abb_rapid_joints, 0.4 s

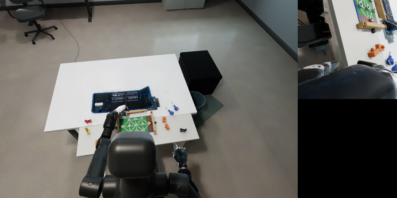R joints 28 -35 17 -36 -46 23 -13, 267 -260 80, 63 49 -60, 74 -16 65, 31, tips -33 86 168, -36 139 179, -33 94 115, -52 94 112, -70 99 108. L joints -52 10 -8 52 44 4 -30, 609 90 24, 1 -64 -77, 100 2 0, 12, tips 4 94 163, 5 133 174, 14 99 111, 32 102 111, 50 107 111. Camera -87 -48 1237, 57 -3 -82, -3 -100 2
T_ROB_R: MoveAbsJ [28.0,-34.6,17.3,-36.1,-46.4,23.3,-13.2], vmax, fine, tool0;
T_ROB_R: g_MoveTo 30.8;
T_ROB_R: Set_thumb [-33.2,85.9,167.9];
T_ROB_R: Set_index [-36.2,139.3,178.8];
T_ROB_R: Set_middle [-33.2,93.8,115.3];
T_ROB_R: Set_ring [-51.8,94.4,112.5];
T_ROB_R: Set_little [-70.1,98.6,108.5];
T_ROB_L: MoveAbsJ [-52.5,10.4,-8.0,52.4,44.0,3.9,-29.9], vmax, fine, tool0;
T_ROB_L: g_MoveTo 12.3;
T_ROB_L: Set_thumb [3.6,93.7,162.7];
T_ROB_L: Set_index [5.4,132.9,173.9];
T_ROB_L: Set_middle [13.5,99.0,111.3];
T_ROB_L: Set_ring [32.1,102.4,110.9];
T_ROB_L: Set_little [49.6,107.0,110.6];

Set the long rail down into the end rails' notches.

T_ROB_R: g_MoveTo 36.1;
T_ROB_R: Set_thumb [-33.2,86.3,167.8];
T_ROB_R: Set_index [-36.1,138.5,178.7];
T_ROB_L: MoveAbsJ [-48.6,10.6,-8.5,37.2,45.4,7.3,-32.9], vmax, fine, tool0;
T_ROB_L: g_MoveTo 3.9;
T_ROB_L: Set_little [49.5,107.0,110.5];
